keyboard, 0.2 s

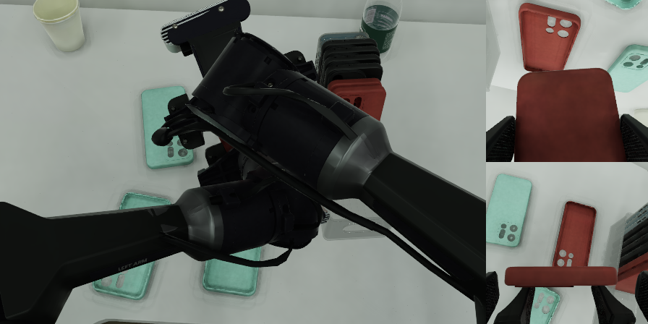R -3 458 345, -1 82 57, 93 -20 30, 99. L 13 552 348, -13 69 72, -94 14 -31, 73. Camera 691, 0 86 50, 100 0 0

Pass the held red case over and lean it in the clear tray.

R> a3 s1 L> x10
